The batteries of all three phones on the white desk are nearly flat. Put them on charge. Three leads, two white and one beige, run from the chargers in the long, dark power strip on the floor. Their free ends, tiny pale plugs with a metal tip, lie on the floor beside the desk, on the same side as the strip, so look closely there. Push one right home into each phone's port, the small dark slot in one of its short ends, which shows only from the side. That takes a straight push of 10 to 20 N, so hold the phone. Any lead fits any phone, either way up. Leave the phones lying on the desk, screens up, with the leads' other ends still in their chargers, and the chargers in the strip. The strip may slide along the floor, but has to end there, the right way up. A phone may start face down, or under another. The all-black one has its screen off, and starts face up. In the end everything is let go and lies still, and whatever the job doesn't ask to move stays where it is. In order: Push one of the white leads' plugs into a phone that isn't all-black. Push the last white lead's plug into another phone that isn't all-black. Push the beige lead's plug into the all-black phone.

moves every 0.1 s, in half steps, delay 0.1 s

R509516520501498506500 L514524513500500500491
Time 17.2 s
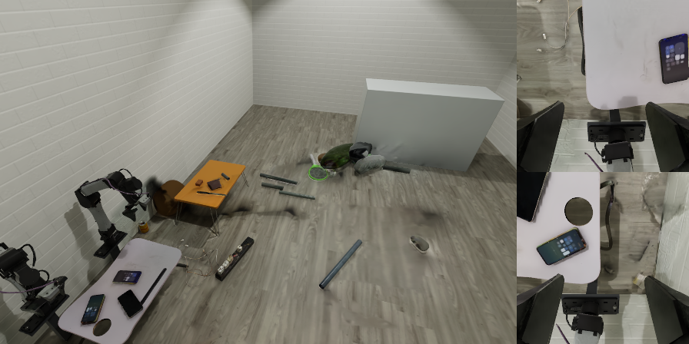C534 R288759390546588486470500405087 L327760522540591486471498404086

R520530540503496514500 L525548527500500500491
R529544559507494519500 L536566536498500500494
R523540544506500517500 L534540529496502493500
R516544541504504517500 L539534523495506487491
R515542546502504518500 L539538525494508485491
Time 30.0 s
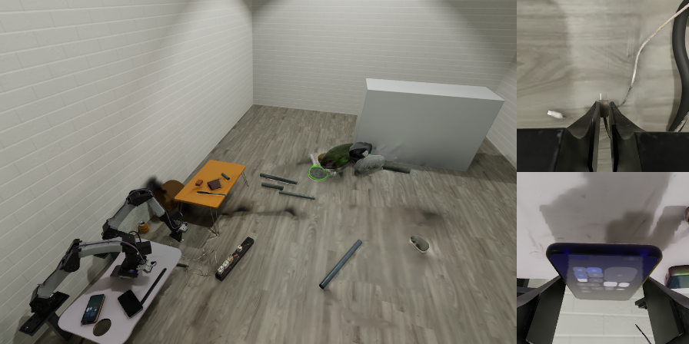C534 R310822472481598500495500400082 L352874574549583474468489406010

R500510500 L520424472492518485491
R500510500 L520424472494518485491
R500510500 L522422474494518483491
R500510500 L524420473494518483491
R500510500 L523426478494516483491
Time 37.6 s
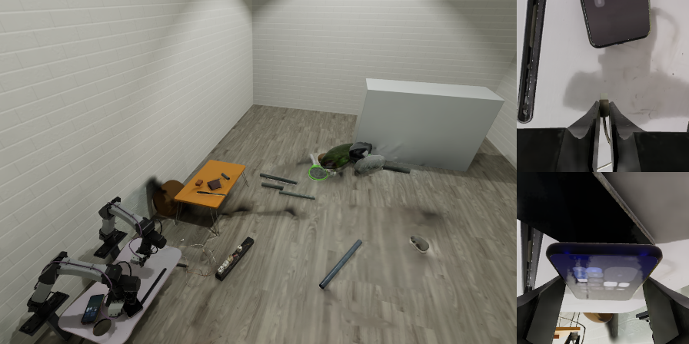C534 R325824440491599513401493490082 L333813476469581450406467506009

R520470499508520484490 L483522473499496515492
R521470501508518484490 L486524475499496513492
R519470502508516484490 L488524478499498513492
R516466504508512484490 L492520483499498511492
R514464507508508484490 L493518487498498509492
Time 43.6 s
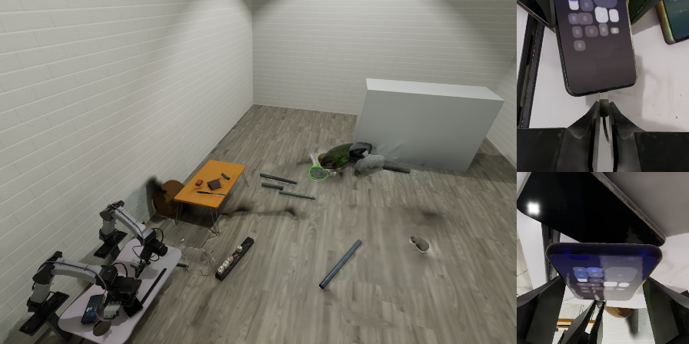C534 R328821439499599516400499500082 L331820463464559428408464517009

R499494513508498498490 L497492495
R499496513508498498490 L497492497
R501496512506498499490 L497492497
R501496512506500499490 L497492497
R501496514506500499490 L500494498
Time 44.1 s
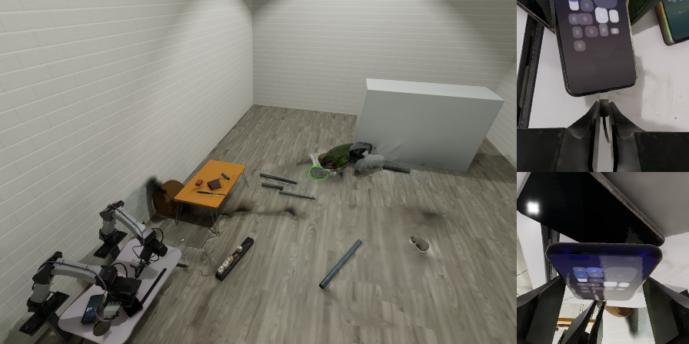C534 R328821439499599516400499500082 L330820463463559428408463517009

R501494512 L500494498
R501496512 L500494498
R501494512 L500494498
R503494512 L500494498
R502494510 L500494498
R502494510 L501494498
R502494510 L501494498
R502494510 L501494498
R502494508 L501494498
R502494508 L501496498
R502494508 L501496498
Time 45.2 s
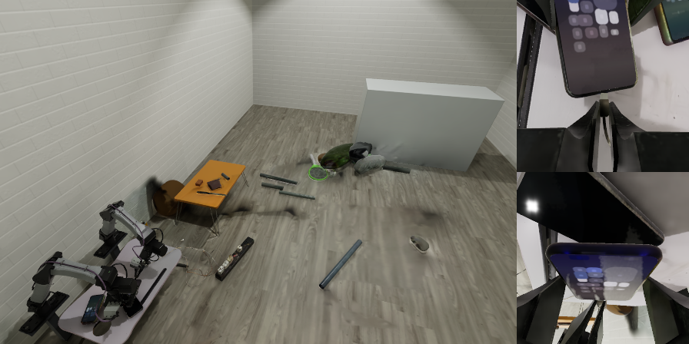C534 R327821440499598518400499500082 L330820463463559428409463516009

R501494506 L501496498
R501496506 L501496498
R501496506 L501496498
R501496506 L501496498
R499496506 L501496498
R499494506 L501496498
R499496506 L501496498
R501494506 L501496496
R501494506 L501496496
R498486535512496499490 L494484477487506499492
R497478565524492498490 L488470458479508499492
R494468592535488500490 L479458441469512501492
R490460610543486500490 L475448426463514501492
R490460610543486500490 L475446426463514501492
R493460607543488498490 L478448427463514501492
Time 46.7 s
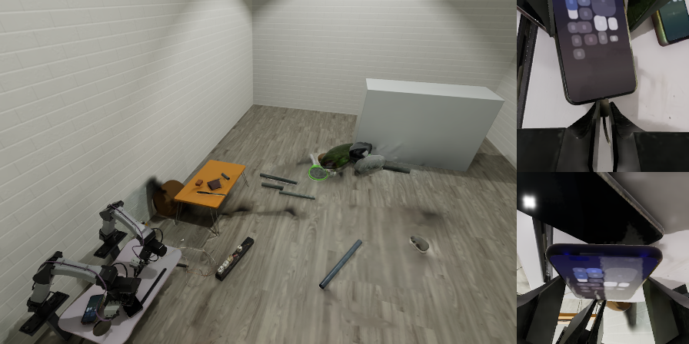C534 R326820441497598520400497500082 L329820463462559429409461516009

R495460606542488496490 L480448429463514499492
R499470581532490496490 L490460441470510497492
R504478559523494494490 L494470452476508496492
R505478554521494495490 L497472453476508496492
R506484540515496494490 L501478461480506495492
R507488527509496496490 L503484468484504494492
R509490518505498495490 L505488472488504493492
R509492510503498495490 L506492476490504494492
R509494504501498496490 L507494480492502494492
R510496500499500494490 L508496484492502494492
R511496493497500495490 L511498485494502493492
R509498487495500495490 L512500489496502493492
R510500483493502496490 L512502491498500492492
R512500481491502496490 L513504493498500492492
R510500481491502496490 L513504493498500492492
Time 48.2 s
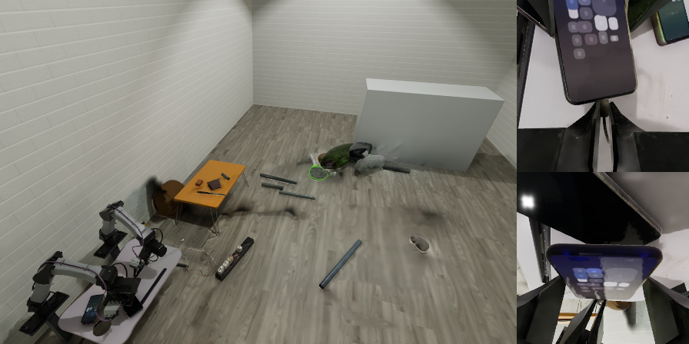C534 R326820441497598520400497500082 L328820463462559429410460516009

R510500481491502496490 L513504493498500492492
R510500481491502496490 L513504493498500492492
R512500481491502496490 L513504493498500492492
R510500481491502496490 L513504493498502492492
R510500481491502496490 L513504493498502492492
R508500482491502496490 L511502493498502492492
R506500482493502498490 L509502494499500494492
R504500484493502498490 L505502495
R503498487494500499490
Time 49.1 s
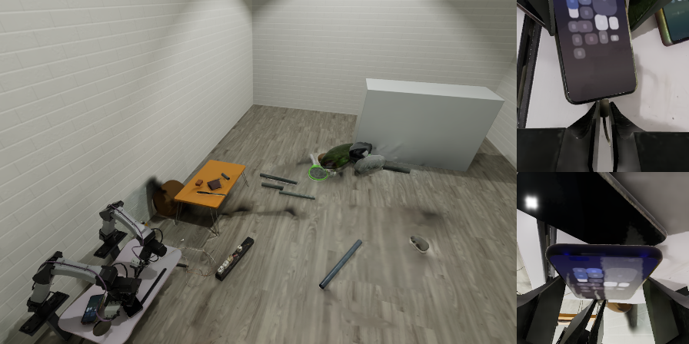C534 R328821440499598519400499500082 L330820462464560429408463516009

R501498489
R500498492
R498500492
R497500495 L497500503
R495500495 L497500505
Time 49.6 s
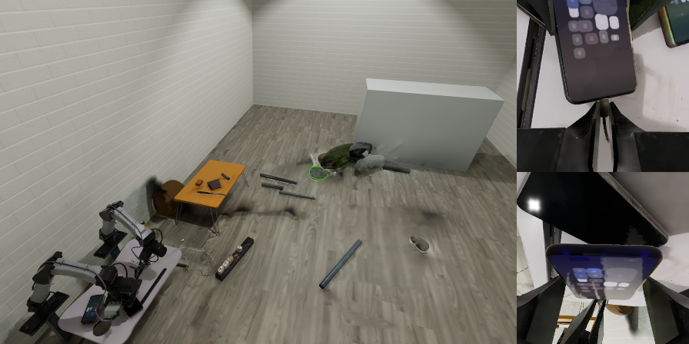C534 R328820440500598517400500500082 L331820462464560428408465516009

R495500497 L497500505
R495500497 L497500505
R495502497 L497500505
R495502497 L497500505
R495502497 L497500505
R495502497 L497500505
R495502497 L497500505
R495502497 L497502505500500502526
R495502497 L497502505500500502526
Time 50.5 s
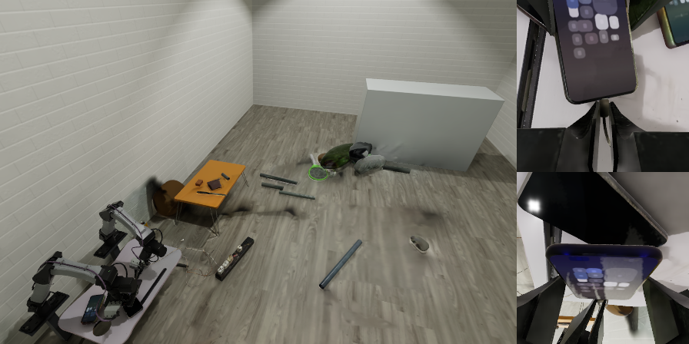C534 R328820440500599517400500500082 L330820462464559428408464517013

R497502497 L497502505502500501521
R496502501 L505502505
R496502501 L505504505
R496502501 L505504505
R496502501 L505504505
R496502501 L505502505
R496502501 L505504505
R496502501 L507476513
R496502501 L509448520
L515438544504492499500
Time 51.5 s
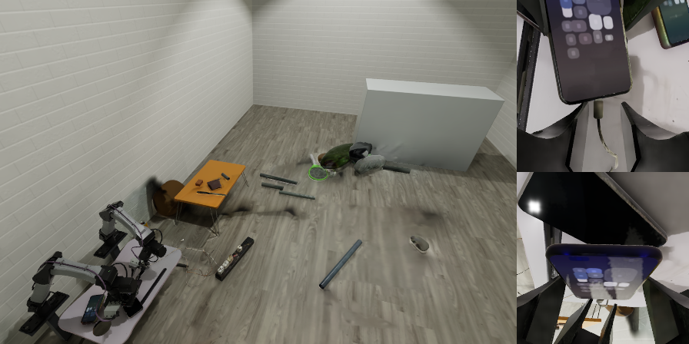C534 R328820440500598518400500500082 L329818462462559428409463518034

R498502499 L524436562506482499500
R494496524498496500490 L526458582508472500500
R489492554498492500490 L525482586511468501500
R484486578498490500490 L517506586514468507500
R487484563 L511514563515474509500
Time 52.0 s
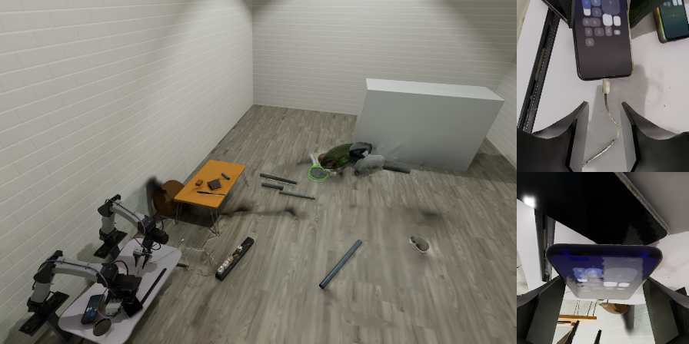C534 R326820447498598518400499494082 L333810474473560425407465505034

R492486558500498498490 L517514562514474505500
R496488559500500498490 L520510563511470503500
R495490571499500496490 L523508575513466501500
R498490560 L526506562510470500500
R497498565501500496490 L525508560510470500500
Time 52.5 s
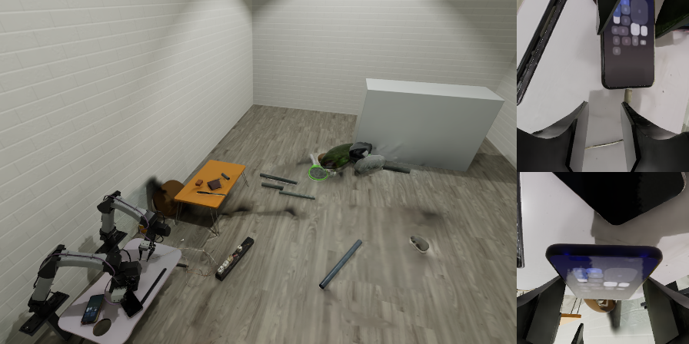C534 R322820462495598518401498485082 L335812487483563425409461488034

R501504564501502496490 L524510562510470500500
R500510574501500496490 L523512575513466501500
R507512560 L524508562510470500500
R506524565503500495490 L523508560510470498500
R505540563503500497490 L522508563510470500500
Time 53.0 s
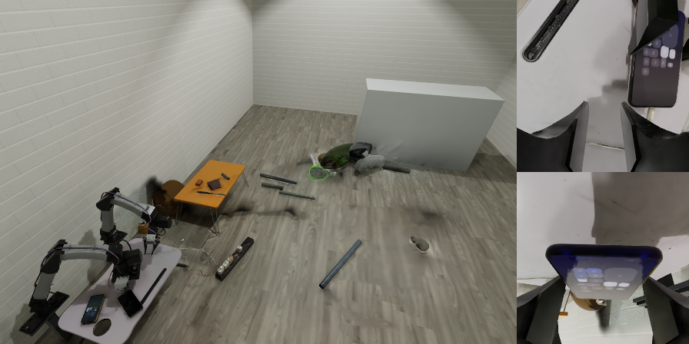C534 R317819475494598518402498479082 L337813497494566425412462473034

R501554570504498499490 L523510575512464499500
R502556559 L524508562510470500500
R504562540 L523510568512466499500
R511562520500506502490 L525510578512462499500
R515558509500508500490 L523510577512464499500
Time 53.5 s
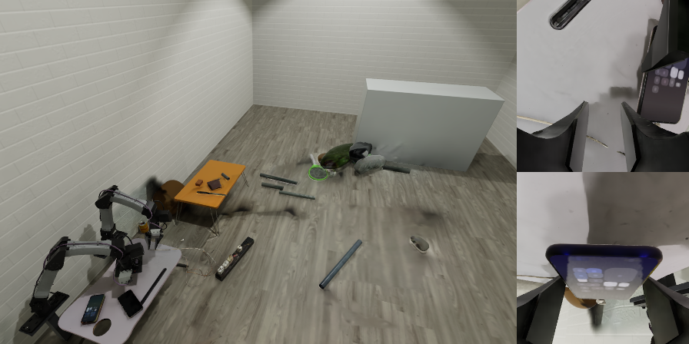C534 R316822485495598520403500475082 L338814509507569428418462456034

R509562504499508502490 L525510586512460499500
R504566501497508505490 L528510588514458499500
R504564499497506505490 L522512581512462499500
R504564499497506505490 L525512586514460499500
R502562500497506505490 L527512592514458499500
